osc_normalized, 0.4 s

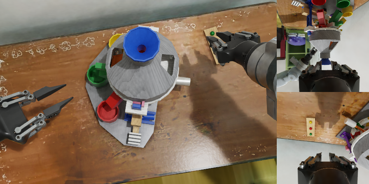R 597 -160 168, 58 29 -76, -38 92 6, 22. L 445 145 265, 50 -85 -14, 86 51 0, 27. Camera 308 -7 864, 23 2 -97, 0 -100 -2

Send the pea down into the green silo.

[0.100, -0.076, -0.266, -0.050, 0.051, 0.043, 0.57, 0.000, 0.000, 0.000, 0.000, 0.000, 0.000, 0.45]
